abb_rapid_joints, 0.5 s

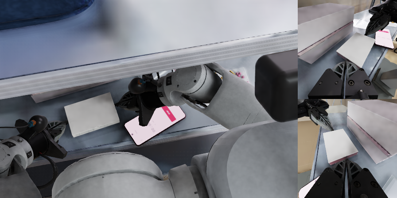R joints -80 -88 50 -70 -18 19 39, 355 179 31, 20 73 -65, 97 -26 0, 0. L joints 106 -71 -118 -77 15 -4 -68, 330 325 33, 55 -53 -65, -70 -72 0, 0. Camera -30 170 947, 39 -7 -92, -19 -98 0
T_ROB_R: MoveAbsJ [-79.8,-88.3,49.8,-70.0,-18.5,19.2,39.2], vmax, fine, tool0;
T_ROB_R: g_MoveTo 0.0;
T_ROB_L: MoveAbsJ [105.7,-71.5,-117.7,-77.2,14.5,-4.2,-68.2], vmax, fine, tool0;
T_ROB_L: g_MoveTo 0.0;

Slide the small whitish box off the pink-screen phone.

T_ROB_R: MoveAbsJ [-78.5,-90.6,49.4,-64.5,-18.4,15.8,37.8], vmax, fine, tool0;
T_ROB_L: MoveAbsJ [103.4,-70.7,-117.0,-71.6,14.6,-7.6,-67.9], vmax, fine, tool0;
